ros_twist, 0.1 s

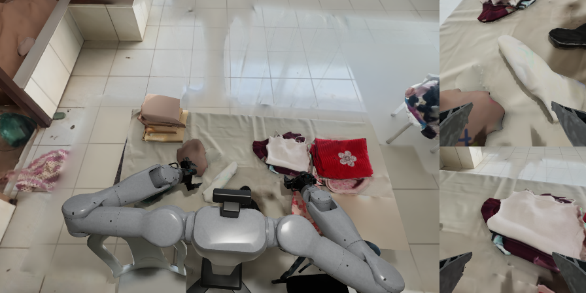R 351 -310 173, 78 20 -59, 25 -97 0, 82. L 323 156 149, 42 -53 -74, -90 -36 -25, 83. Camera -188 28 1292, 51 2 -86, 7 -100 1

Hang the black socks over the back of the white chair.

right_twist: {linear: {x: 0.000, y: 0.000, z: 0.000}, angular: {x: 0.00, y: 0.00, z: 0.00}}
right_gripper: {position: 0.082}
left_twist: {linear: {x: -0.028, y: -0.105, z: -0.019}, angular: {x: 0.30, y: 0.02, z: -0.62}}
left_gripper: {position: 0.083}
